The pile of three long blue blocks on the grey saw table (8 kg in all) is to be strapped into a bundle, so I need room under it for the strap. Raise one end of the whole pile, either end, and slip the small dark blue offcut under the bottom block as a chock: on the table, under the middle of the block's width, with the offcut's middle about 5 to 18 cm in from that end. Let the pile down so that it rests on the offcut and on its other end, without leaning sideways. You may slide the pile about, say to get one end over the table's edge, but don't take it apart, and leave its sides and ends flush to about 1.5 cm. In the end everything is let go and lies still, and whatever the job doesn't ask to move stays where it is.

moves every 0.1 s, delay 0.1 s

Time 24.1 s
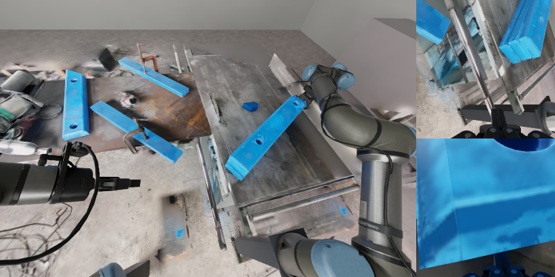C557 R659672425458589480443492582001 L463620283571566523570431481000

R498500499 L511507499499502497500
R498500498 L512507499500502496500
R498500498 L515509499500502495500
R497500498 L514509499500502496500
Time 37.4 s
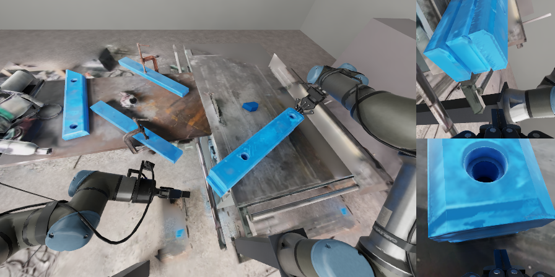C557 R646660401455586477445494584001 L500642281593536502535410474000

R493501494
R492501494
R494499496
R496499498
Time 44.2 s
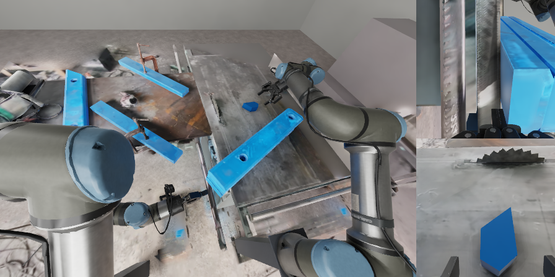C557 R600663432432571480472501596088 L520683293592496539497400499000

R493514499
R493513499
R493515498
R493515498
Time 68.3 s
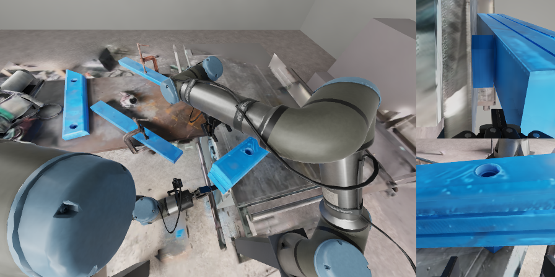C557 R536644343554561442427500432088 L528671296592495539495400498000

L488502495
L489497495500500500540
L490493495500500500540
L487490494500500500540
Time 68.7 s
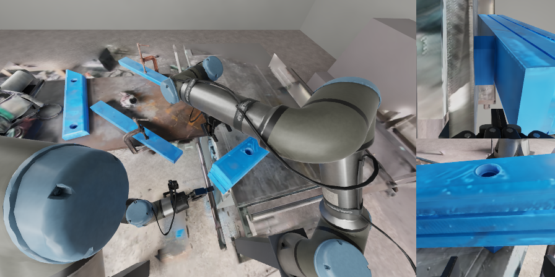C557 R536644343554561442427500432088 L525671294592495539495400498007

L487490495500500500540
L488490495500500500540
L491488496500500500540
L492486496500500500536
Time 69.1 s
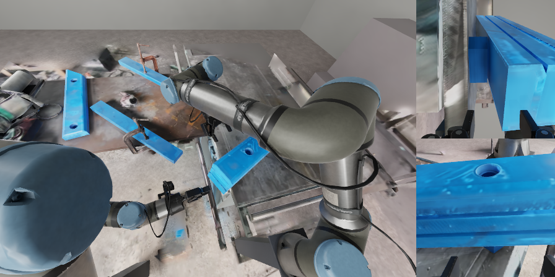C557 R536644343554560442427500432088 L520667292592495539495400499064

L494485498500500500524
L494487497500500500511
L495488498
L495490498
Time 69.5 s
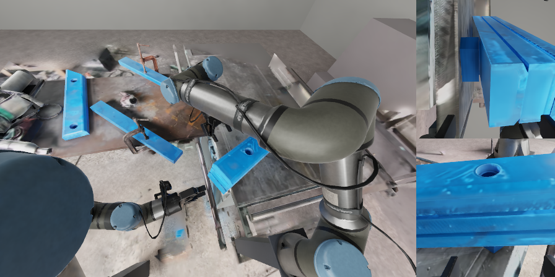C557 R536644343554560442427500432088 L518662291592495539495400499088

L496490498
L497492498
L498494498
L498494499
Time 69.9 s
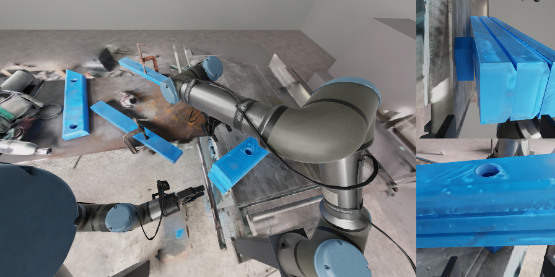C557 R536644343554560442427500432088 L517660291592495539495400499088

L498494499
L498493500
L499494500
L499494499
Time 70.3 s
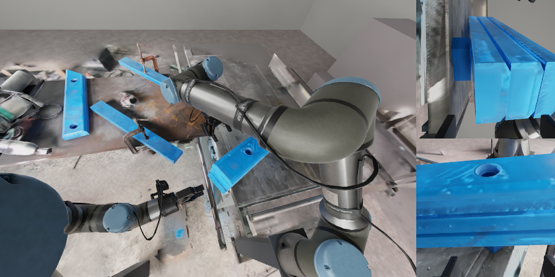C557 R536644343554560442427500432088 L516658290592495539495400499088

L499494499
L499495499
L500496500
L500496499
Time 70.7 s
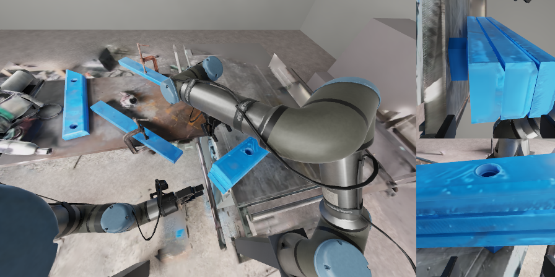C557 R536644343554560442427500432088 L516656290592495539495400499088

L500496499
L499496499
L499497500
L499497500
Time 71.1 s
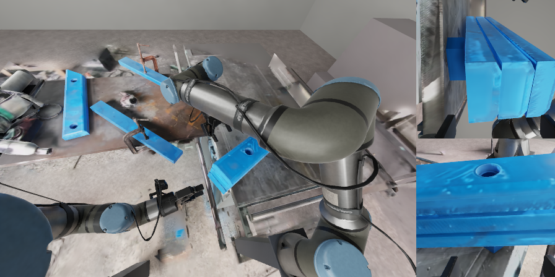C557 R536644343554560442427500432088 L515655290592495539495400499088

L500497500
L500496500
L499496499
L499496499
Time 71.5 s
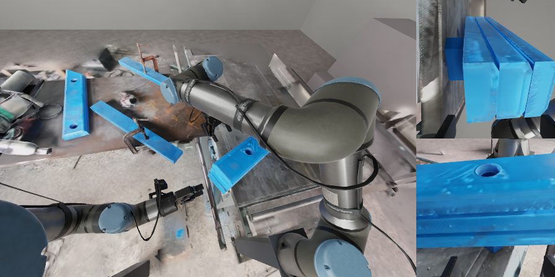C557 R536644343554560442427500432088 L515654290592495539495400499088

L499497499
L500497500
L500498500
hold
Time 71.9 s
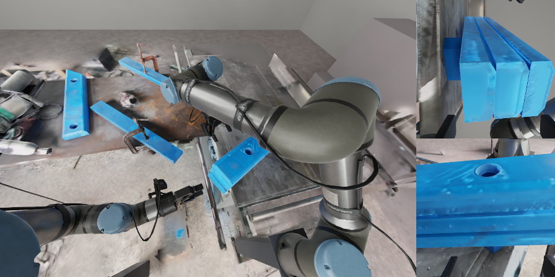C557 R536644343554560442427500432088 L515653290592495539495400499088

hold
hold
hold
hold
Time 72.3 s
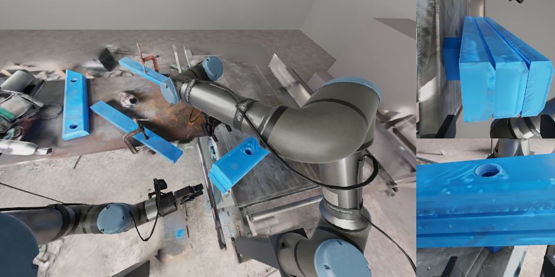C557 R536644343554560442427500432088 L515653290592495539495400499088

hold
hold
hold
hold
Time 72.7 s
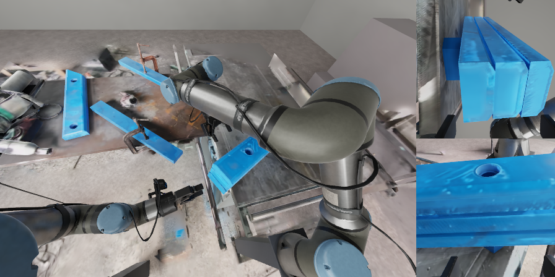C557 R536644343554560442427500432088 L515653290592495539495400499088

hold
hold
hold
hold
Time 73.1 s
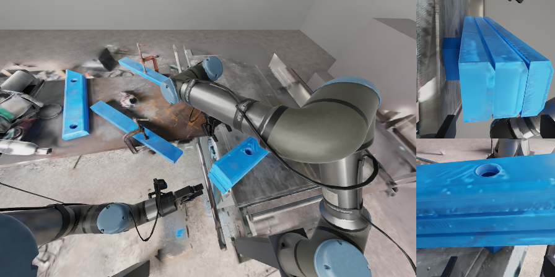C557 R536644343554560442427500432088 L515653290592495539495400499088

done
